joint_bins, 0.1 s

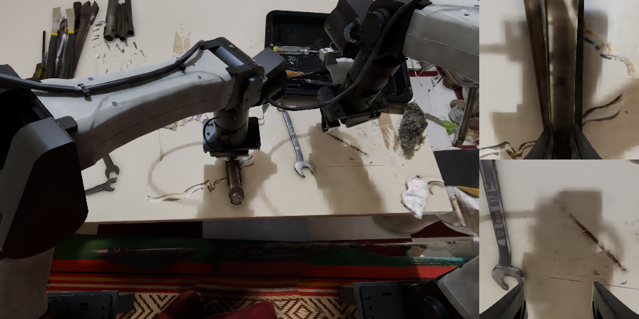R joints 20 108 84 -66 0 8, 330 -205 89, 0 -1 -100, 19 -98 1, 46. L joints -47 130 105 -67 1 -49, 291 5 38, -4 1 -100, 3 -100 -1, 14. Camera 59 2 557, 39 -2 -92, -3 -100 1

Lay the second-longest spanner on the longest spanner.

128 128 128 128 128 128 119 128 128 128 128 128 128 0
